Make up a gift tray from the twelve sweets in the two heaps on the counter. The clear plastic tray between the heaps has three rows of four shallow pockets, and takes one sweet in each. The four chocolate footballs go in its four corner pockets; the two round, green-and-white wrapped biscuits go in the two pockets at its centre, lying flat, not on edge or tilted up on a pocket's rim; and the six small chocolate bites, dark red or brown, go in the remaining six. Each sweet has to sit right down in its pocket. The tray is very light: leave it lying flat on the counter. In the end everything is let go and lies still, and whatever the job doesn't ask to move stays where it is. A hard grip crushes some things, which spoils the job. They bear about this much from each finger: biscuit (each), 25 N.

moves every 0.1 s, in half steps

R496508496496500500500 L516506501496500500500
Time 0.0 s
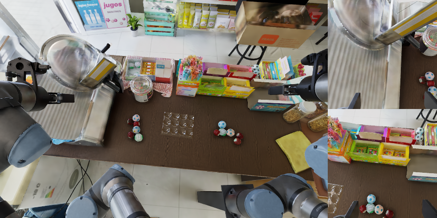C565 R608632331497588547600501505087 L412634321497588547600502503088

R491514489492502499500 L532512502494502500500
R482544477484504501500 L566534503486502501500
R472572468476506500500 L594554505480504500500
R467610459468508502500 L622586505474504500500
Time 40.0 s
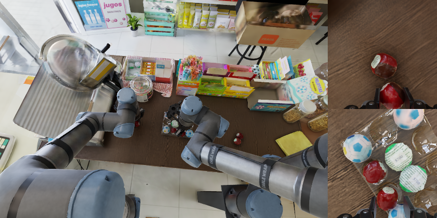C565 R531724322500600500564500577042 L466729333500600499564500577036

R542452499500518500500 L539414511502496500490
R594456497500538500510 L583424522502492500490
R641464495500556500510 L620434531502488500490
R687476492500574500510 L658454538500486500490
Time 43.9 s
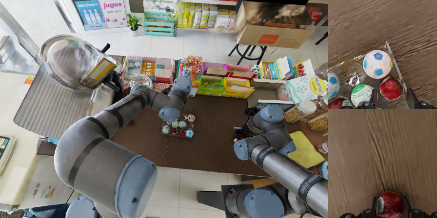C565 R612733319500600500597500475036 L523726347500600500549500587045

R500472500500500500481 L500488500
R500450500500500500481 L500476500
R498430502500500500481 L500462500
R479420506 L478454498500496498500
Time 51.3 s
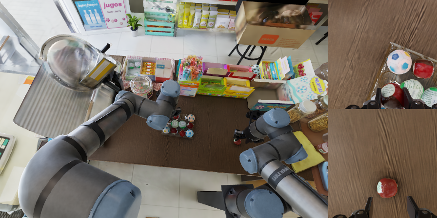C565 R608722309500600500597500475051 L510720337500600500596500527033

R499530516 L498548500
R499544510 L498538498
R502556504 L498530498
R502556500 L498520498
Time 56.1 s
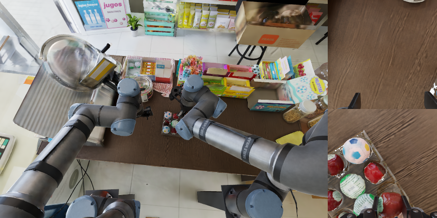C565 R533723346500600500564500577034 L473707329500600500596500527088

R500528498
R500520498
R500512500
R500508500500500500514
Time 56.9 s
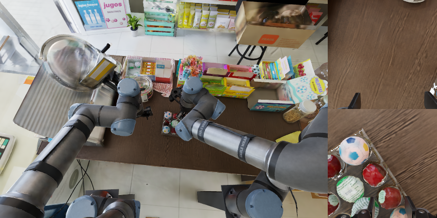C565 R533726346500600500564500577044 L472707329500600500596500527088

R502470500
R500440500
R500416502
R519402491
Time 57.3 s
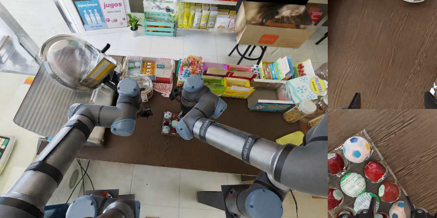C565 R534722346500600500564500577042 L472707329500600500596500527088

R540394479
R586406454500500500540
R623420433500500500540
R663446410500500500540
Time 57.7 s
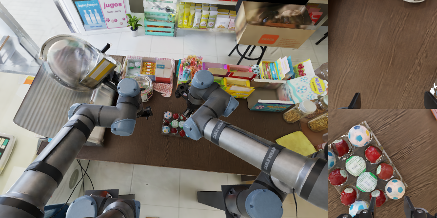C565 R542710341500600500564500577047 L472707329500600500596500527088

R690466396500500500540
R697482391500500500535
R697492391500500500519
R663498408500500500505
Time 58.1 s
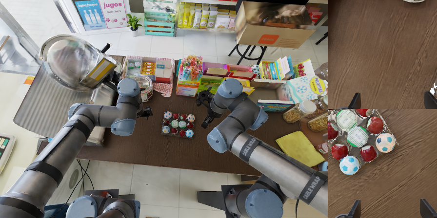C565 R565706329500600500564500577084 L472707329500600500596500527088

R634500424500500500505
R588500449
R555500468
R529500484
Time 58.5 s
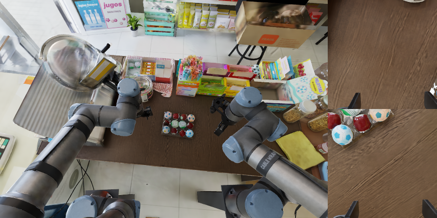C565 R578706322500600500563500577087 L472707329500600500596500527088

R515500491
R506498496
hold
hold
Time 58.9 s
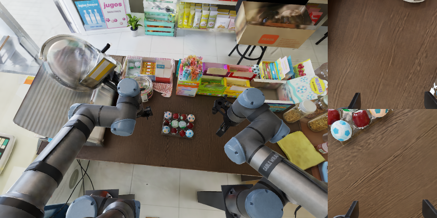C565 R579706321500600500563500577087 L472707329500600500596500527088

hold
hold
hold
hold
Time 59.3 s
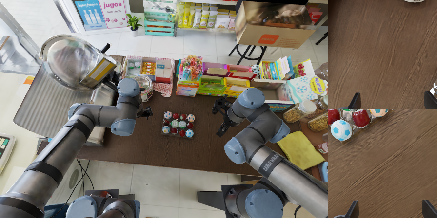C565 R579706321500600500564500577087 L472707329500600500596500527088

hold
hold
hold
hold
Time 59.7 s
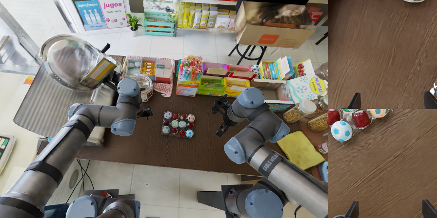C565 R579706321500600500564500577087 L472707329500600500596500527088

hold
hold
hold
hold
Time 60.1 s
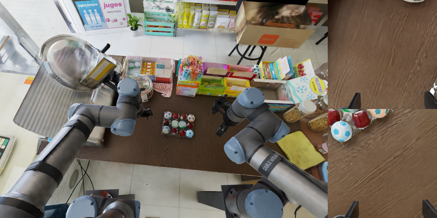C565 R579706321500600500564500577087 L472707329500600500596500527088

done
